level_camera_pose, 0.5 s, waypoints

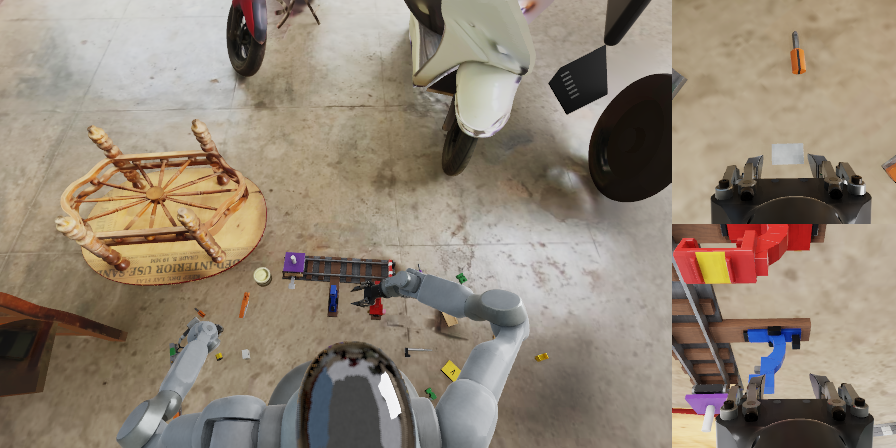R 53 1381 394, -67 74 4, -6 0 -100, 50. L -527 1505 266, -20 96 17, 65 0 76, 50. Camera 1541, -1 88 47, 100 1 0
R513845348433574504494500400050 L368876317480596517565500576050

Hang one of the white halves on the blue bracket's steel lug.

L368879317480596517565500576009
